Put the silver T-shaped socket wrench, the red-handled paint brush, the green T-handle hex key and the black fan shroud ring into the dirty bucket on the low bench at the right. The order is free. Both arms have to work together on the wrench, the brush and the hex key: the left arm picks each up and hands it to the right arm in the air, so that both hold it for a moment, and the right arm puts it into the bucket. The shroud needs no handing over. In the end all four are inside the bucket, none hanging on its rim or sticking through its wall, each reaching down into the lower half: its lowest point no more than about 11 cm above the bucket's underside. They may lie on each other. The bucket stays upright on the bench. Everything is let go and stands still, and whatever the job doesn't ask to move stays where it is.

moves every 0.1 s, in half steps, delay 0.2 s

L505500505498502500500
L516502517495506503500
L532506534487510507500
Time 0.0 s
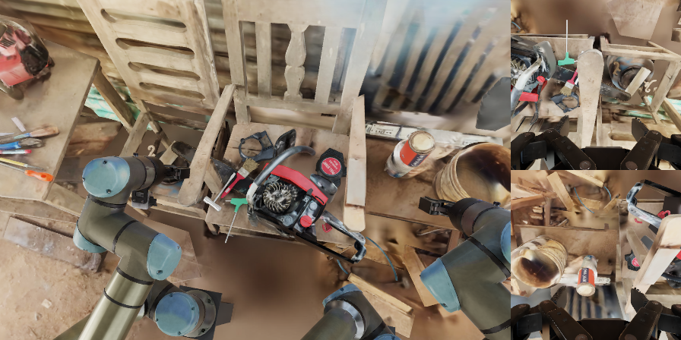C565 R598690312511586550402502518088 L420697344506589546401498517087

L550514552479516509500
L568524569472522510500
L580536583468526511500
L588550593466528512500
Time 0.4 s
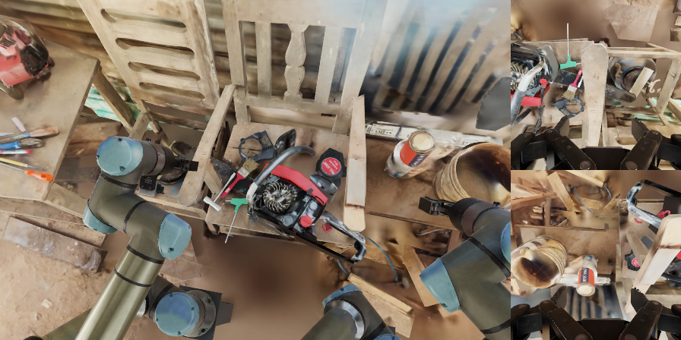C565 R598690312511586550402502518088 L429699353506594535404496527087

L593566598463530510500
L598582601461530509500
L595596598461530509500
L591606591462528506500
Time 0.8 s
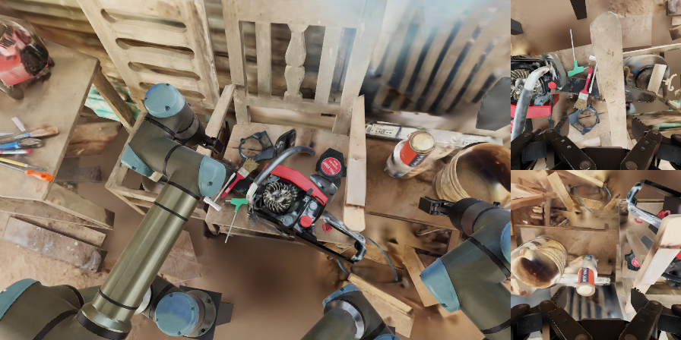C565 R598690312511586550402502518088 L447712373503600508412499547087

L583610578464526504500
L572606566467520501500
L557596553473516500500
L543576538480512500500
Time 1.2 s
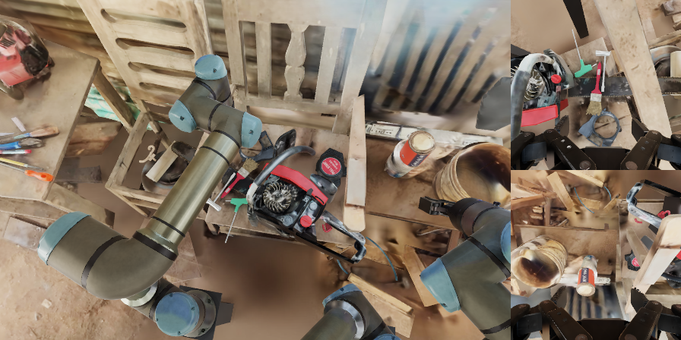C565 R598690312511586550402502518088 L461730385500599488419507558087

L526548523488508501500
L510522510494504501500
L503506503
hold
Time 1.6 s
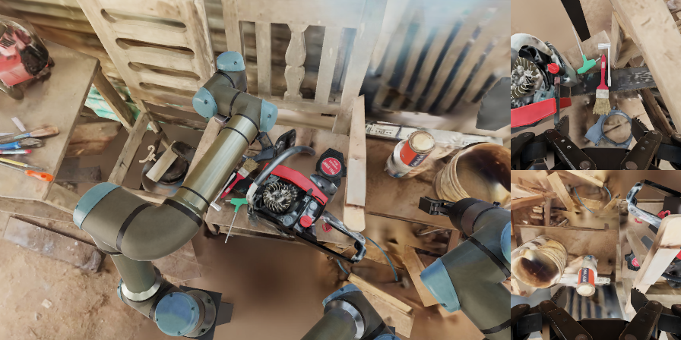C565 R598690312511586550402502518088 L466740391499598479422513562087

hold
hold
hold
L502500500500500500472
L502500500500500500472
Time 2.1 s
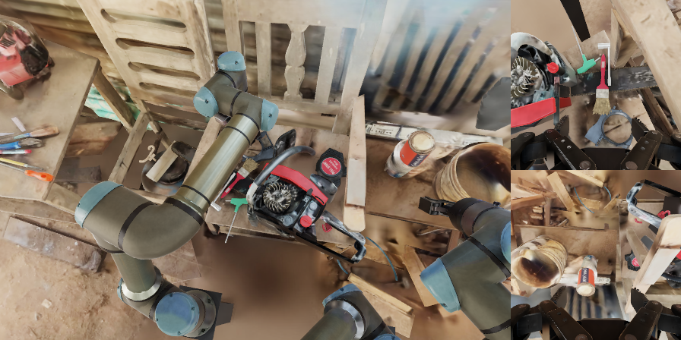C565 R598690312511586550402502518088 L466740391499598479422513562087

L502500500500500500473
L500500500500500500490
hold
hold
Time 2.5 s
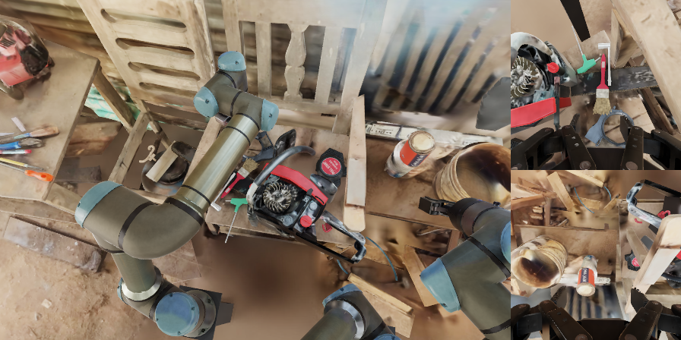C565 R598690312511586550402502518088 L466740391499598479422513562060

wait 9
L500522500495502503500
L502580500481504514500
L501650494463508527500
L499700484449512538500
L490710472445514539500
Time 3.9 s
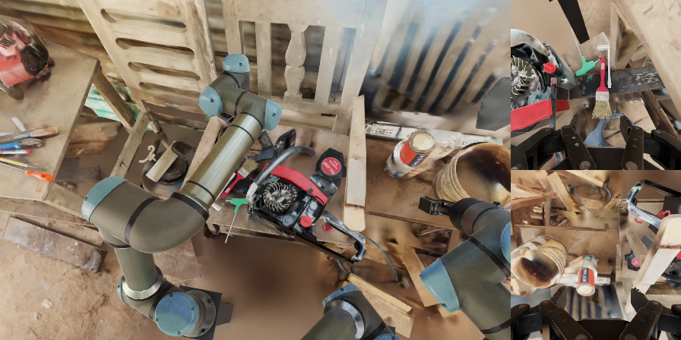C565 R598690312511586550402502518088 L466753390491594468423514562060

L486682466450514535500
L486624472466510524500
L495556487484504512500
L499514496
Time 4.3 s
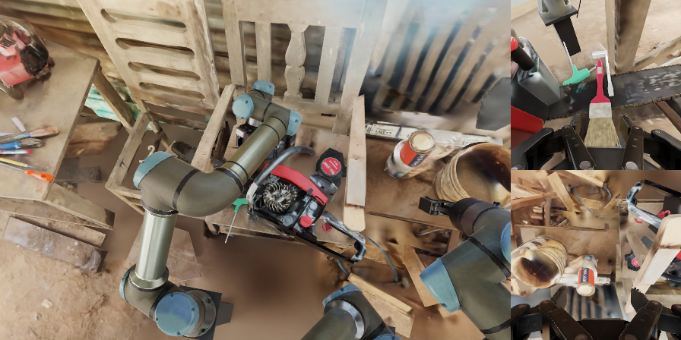C565 R598690312511586550402502518088 L464786385468576443425516564060

hold
hold
hold
R500500500500500500460 L497504497
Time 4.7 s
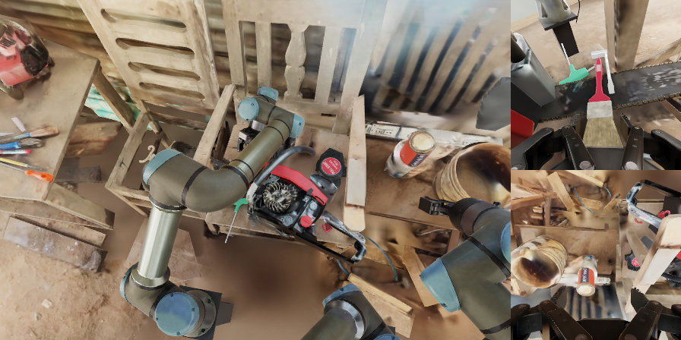C565 R598690312511586550402502518088 L464788385467574442424516563060

R500500500500500500460 L495506495
R500500500500500500460 L494508493
R500500500500500500475 L495504495
R500500500500500500491 L495504495500500502500
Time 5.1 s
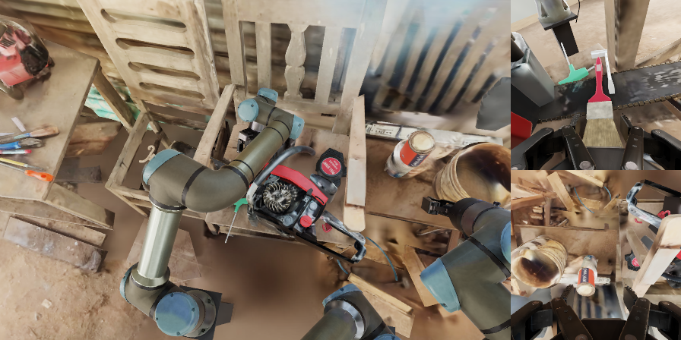C565 R598690312511586550402502518051 L463789384467574442424516563060

L495502497
L495502497
L497504497
L497502497
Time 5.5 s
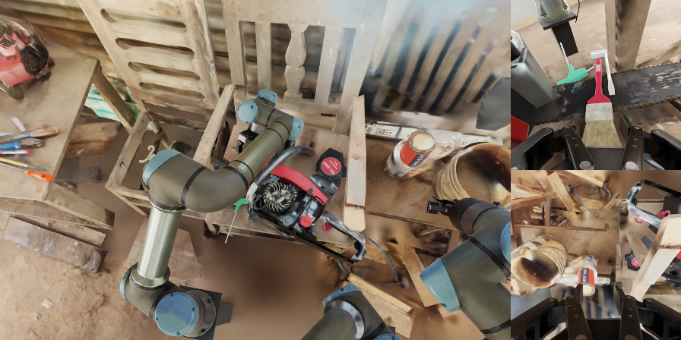C565 R598690312511586550402502518046 L463790383467574442424516563060

L499500496
L499500496
L500502498
L498502498
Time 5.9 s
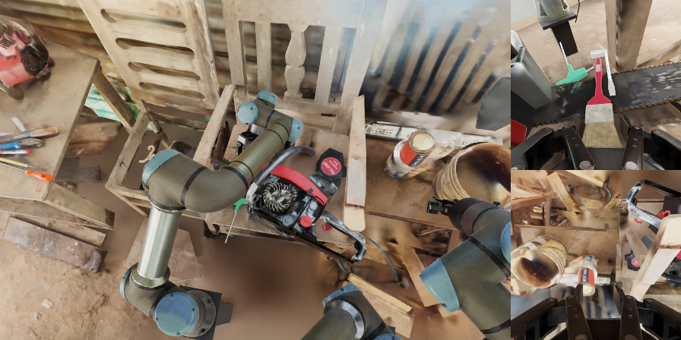C565 R598690312511586550402502518046 L462791382466574441424516563060

L498500498
L497500497
L497500497
L497502497
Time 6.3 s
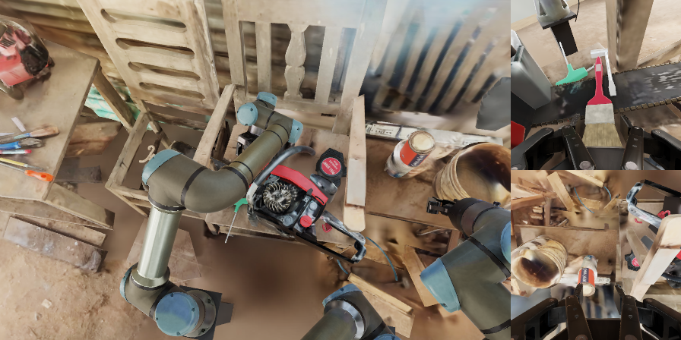C565 R598690312511586550402502518046 L462792382466574441424516563060

L498502498
L498502498
hold
hold
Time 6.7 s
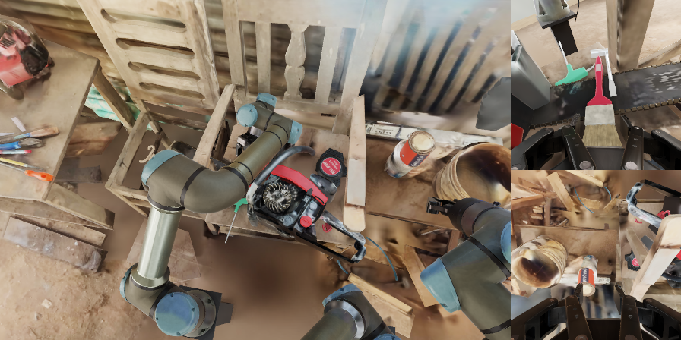C565 R598690312511586550402502518046 L462792381466574442424516563060

hold
hold
hold
hold
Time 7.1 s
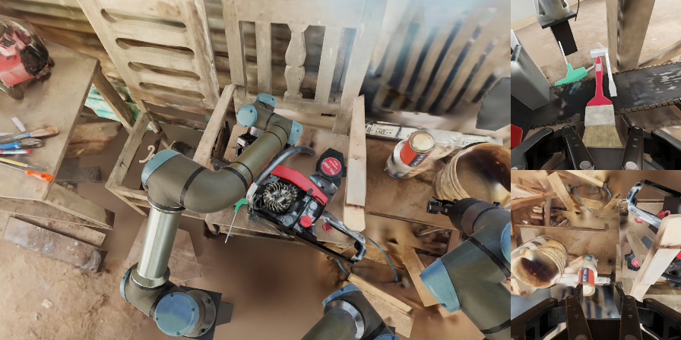C565 R598690312511586550402502518046 L462792381466574442424516563060

hold
L500500500500500500460
L500500500500500500460
L500500500500500500460
L500500500500500500460
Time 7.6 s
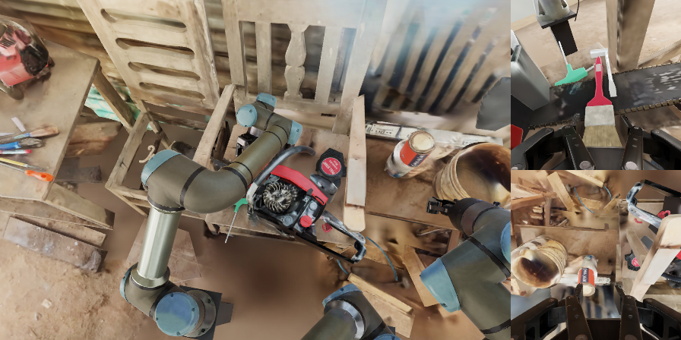C565 R598690312511586550402502518046 L462792381466574442424516563047

L500500500500500500460
L500500500500500500460
hold
hold
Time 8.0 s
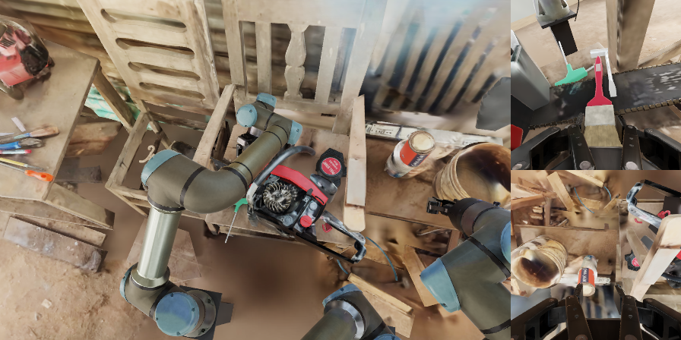C565 R598690312511586550402502518046 L462792381466574442424516563047

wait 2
L497488497500496502490
L496478493503494505490
L493460487506490509490
L493452485508488508490
L493426479511482512490
L492408473512476516490
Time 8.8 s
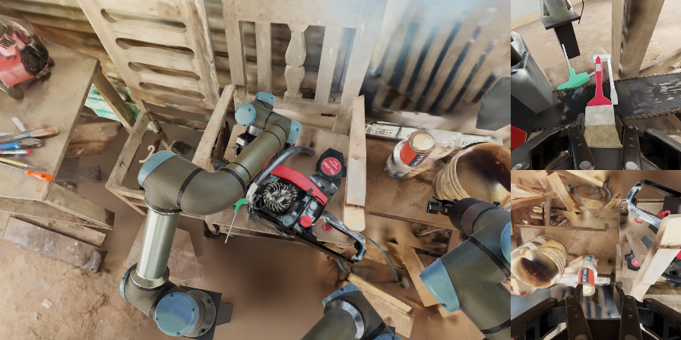C565 R598690312511586550402502518046 L460785379467575442420509559047

L496388470514468517490
L501384469514466517490
L508382472516464515490
L511382473515464513490
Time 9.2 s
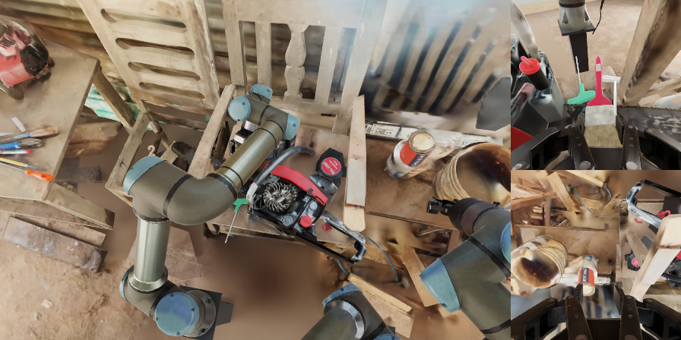C565 R598690312511586550402502518046 L460768375469576443411497545047

L519380475515464511490
L523380474514462509490
L530384477516462509490
L534386478518462506490
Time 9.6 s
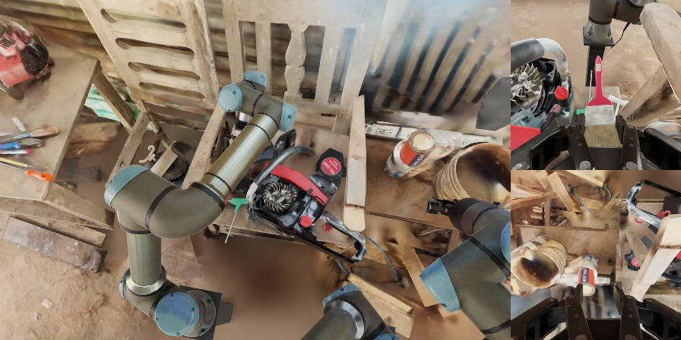C565 R598690312511586550402502518046 L462746370476579443403487522047

L539390481517462504490
L541394483517462502490
L546398486519462502490
L550402485521462502490
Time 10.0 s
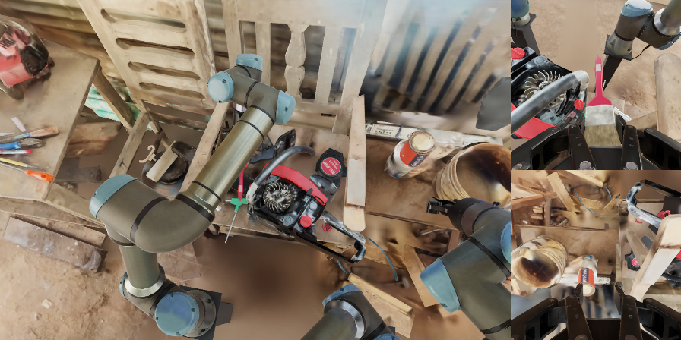C565 R598690312511586550402502518046 L468726366487584448402482496047

L554406486521462502490
L555410488520464500490
L558414492520464500490
L560418493522464499490
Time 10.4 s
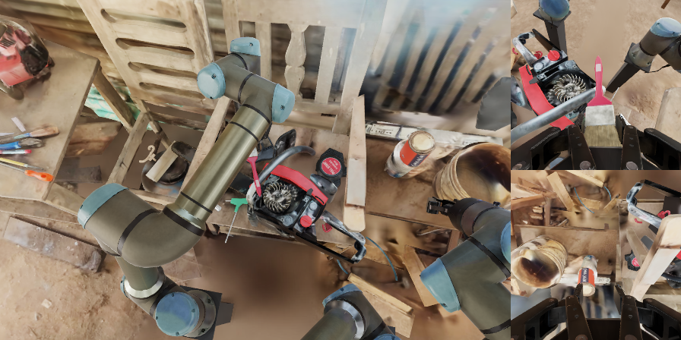C565 R598690312511586550402502518046 L477709364497590457406483471047

L562424495522464499490
L564426494524464497490
L540454497516478499490
L518480498506490499490
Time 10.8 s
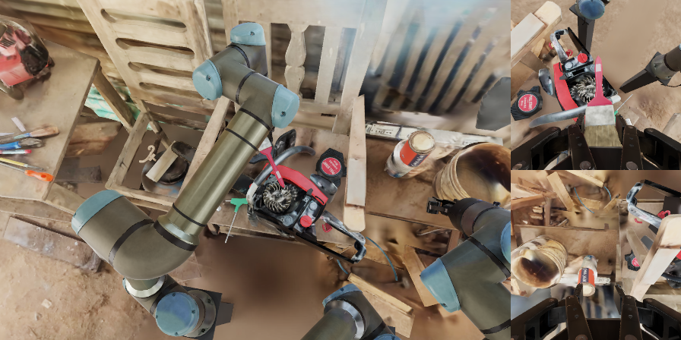C565 R598690312511586550402502518046 L488695363506595471415490448047

hold
hold
hold
hold
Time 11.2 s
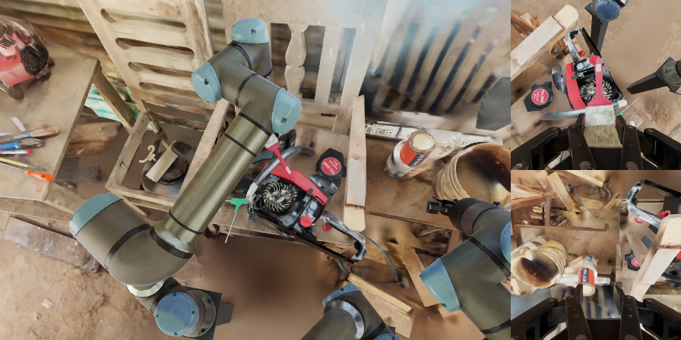C565 R598690312511586550402502518046 L490692362508596474418492444047

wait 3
R495498507500498500500
R477496526500490502500
R452492553503480505500
R423490578504470509500
R392488597505462511500
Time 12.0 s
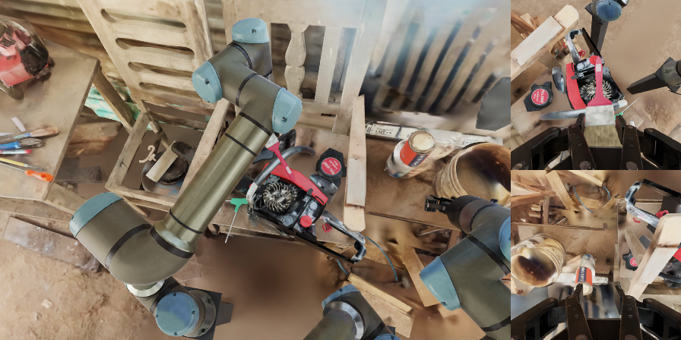C565 R594690317507586551401500513046 L490692362508596474418492444047

R362490608503456512500
R330492611501450514500
R304498604501448516500
R282502589500446516500
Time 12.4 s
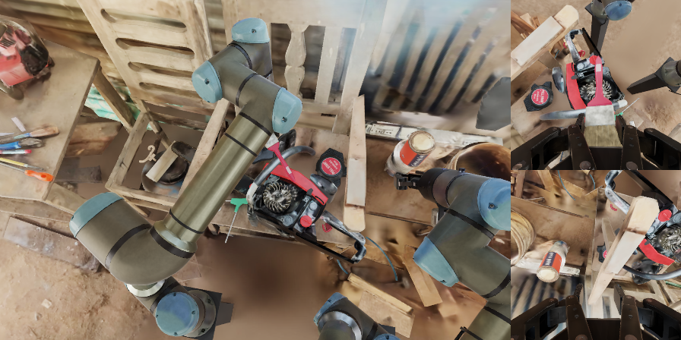C565 R571688335487585552401493486046 L490692362508596474418492444047

R272508570497448515500
R271510548495452513500
R283514527495458513500
R311516508496464511500
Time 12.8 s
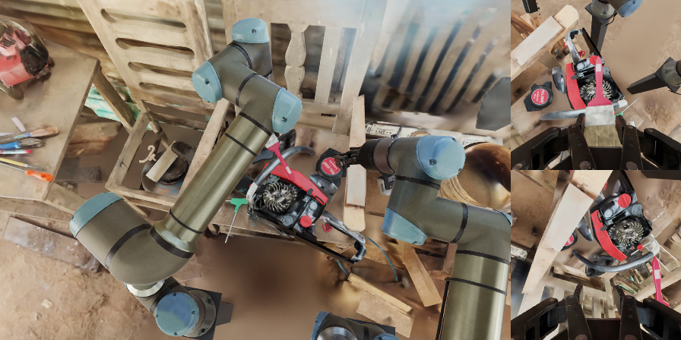C565 R530689349462583542412483455046 L490692362508596474418492444047

R352514499497472507500
R407508498499482504500
R459502499498492502500
R490500500
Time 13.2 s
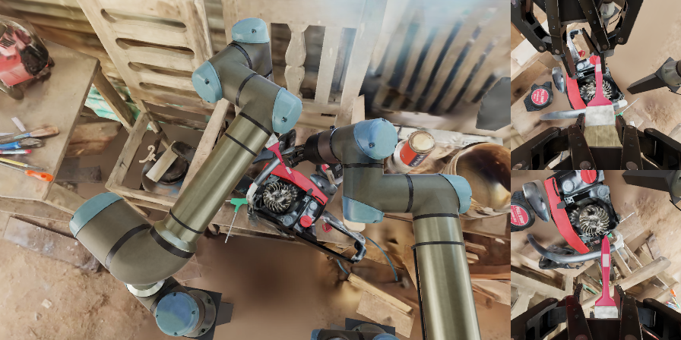C565 R501692350451581532424478439046 L490692362508596474418492444047

hold
hold
hold
R490516510502500502500
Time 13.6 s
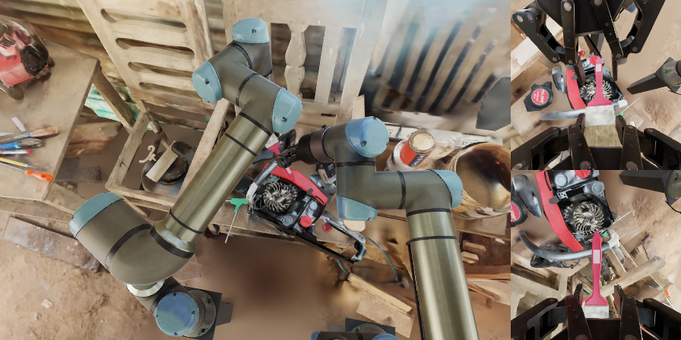C565 R500692350450581531424477439046 L490692362508596474418492444047

R473548526507500503500
R466562530507502505500
R477542517
R495514503
hold
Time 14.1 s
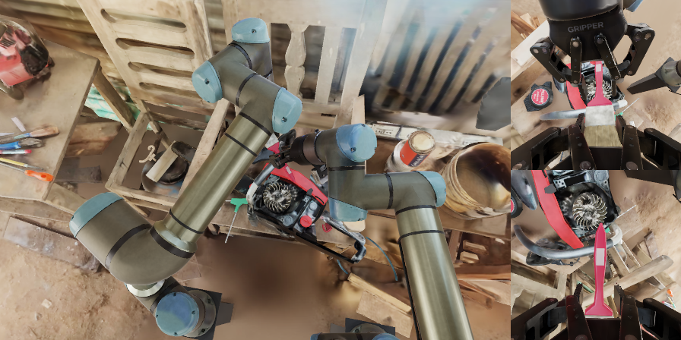C565 R495699354449579534424478438046 L490692362508596474418492444047

hold
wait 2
R500500500500500500460
R500500500500500500460
R500500500500500500460
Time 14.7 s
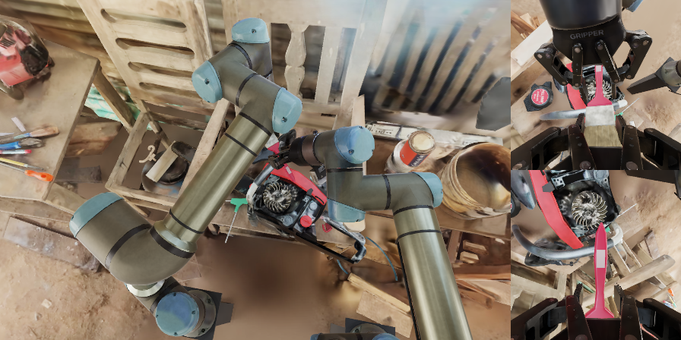C565 R496700354449579534424478439038 L490692362508596474418492444047

R500500500500500500470
R500500500500500500486
R500500500500500500487
R500500500500500500487
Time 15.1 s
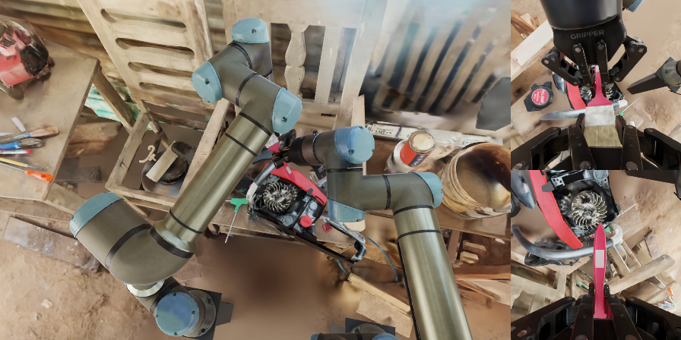C565 R495700354449579534424478438013 L491692362508596474418492444047

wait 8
L500498500500500500514
L500498500500500500513
L500498500500500500513
L500498502502500500508
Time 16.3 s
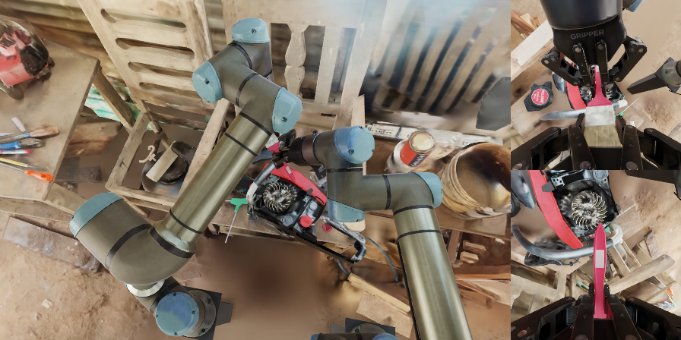C565 R495700354449579534424478438013 L490692362508596474418491444052

L500496502
L500496502
L498486502
L499476504
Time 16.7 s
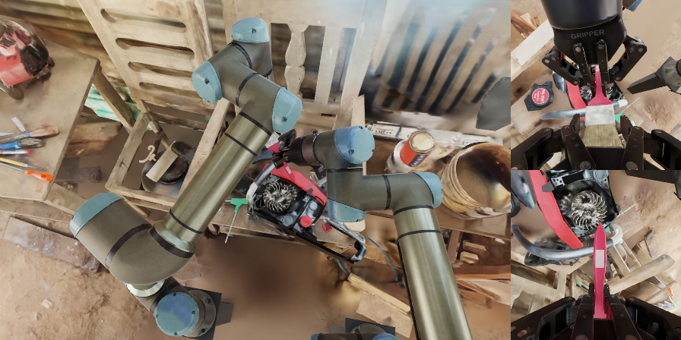C565 R495700354449579534424478438013 L490692363508596474418492444060

L497450513
L496434519
L495450515
L497480507
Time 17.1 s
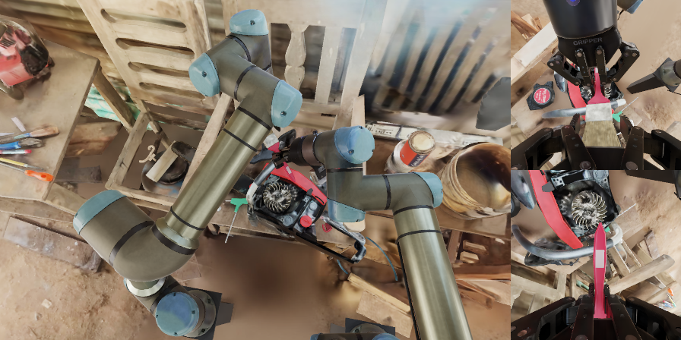C565 R495700354449579534424478438013 L490684364508596474418492444060

hold
hold
hold
hold
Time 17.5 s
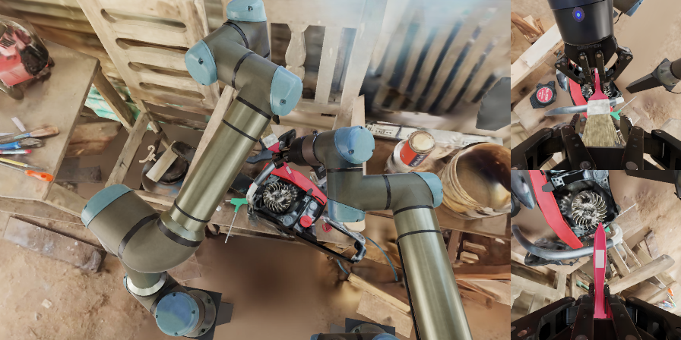C565 R495700354449579534424478438013 L490681365508596474418492444060

R517504513498502498490
R563516544495512495490
R631532586487526488490
R708552616480540484490
R778568628473550481490
R696548580481534488490
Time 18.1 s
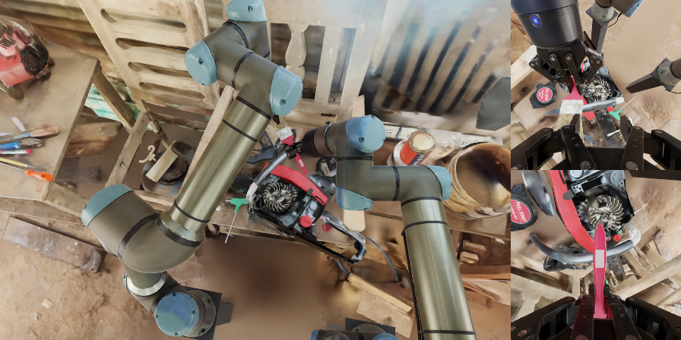C565 R516705366458584535416478451013 L490681365508596474418492444060

R729554567479538488490
R791570549472546486490
R761562541475542489490
R765566506473540489490
